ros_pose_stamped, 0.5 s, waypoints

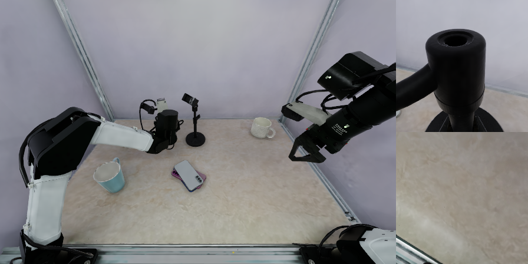R 194 -282 286, 28 20 -94, 58 -81 0, 91. L 508 156 178, 96 24 -14, 26 -96 10, 16. Camera -84 1 575, 77 0 -64, 0 -100 0
right_pose: {position: {x: 0.1939, y: -0.2822, z: 0.2861}, orientation: {x: -0.938, y: -0.300, z: -0.165, w: 0.053}}
right_gripper: {position: 0.0908}
left_pose: {position: {x: 0.5075, y: 0.1564, z: 0.1780}, orientation: {x: -0.745, y: -0.131, z: -0.653, w: 0.050}}
left_gripper: {position: 0.0158}

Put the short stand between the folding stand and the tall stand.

right_pose: {position: {x: 0.1940, y: -0.2821, z: 0.2862}, orientation: {x: -0.938, y: -0.300, z: -0.165, w: 0.053}}
right_gripper: {position: 0.0916}
left_pose: {position: {x: 0.5437, y: 0.2129, z: 0.1613}, orientation: {x: -0.740, y: -0.105, z: -0.664, w: 0.026}}
left_gripper: {position: 0.0000}
